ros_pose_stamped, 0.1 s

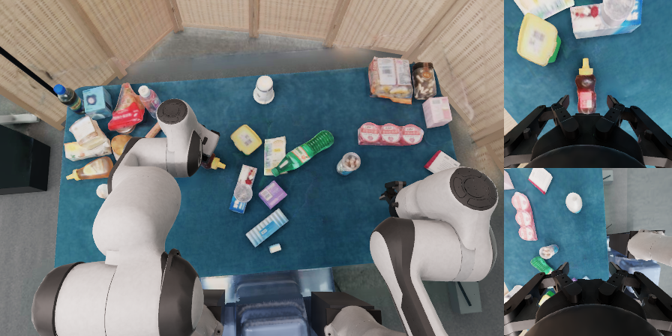R 322 -254 298, -4 0 -100, -100 2 4, 85. L 534 259 97, 0 0 -100, -93 36 0, 80. Camera 239 75 1100, 24 0 -97, 2 -100 0
right_pose: {position: {x: 0.3216, y: -0.2538, z: 0.2975}, orientation: {x: 0.701, y: -0.713, z: -0.014, w: 0.011}}
right_gripper: {position: 0.0849}
left_pose: {position: {x: 0.5344, y: 0.2586, z: 0.0975}, orientation: {x: 0.566, y: -0.824, z: 0.001, w: 0.002}}
left_gripper: {position: 0.0799}

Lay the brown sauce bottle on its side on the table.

left_pose: {position: {x: 0.5430, y: 0.2605, z: 0.0860}, orientation: {x: 0.560, y: -0.829, z: 0.000, w: 0.005}}
left_gripper: {position: 0.0800}
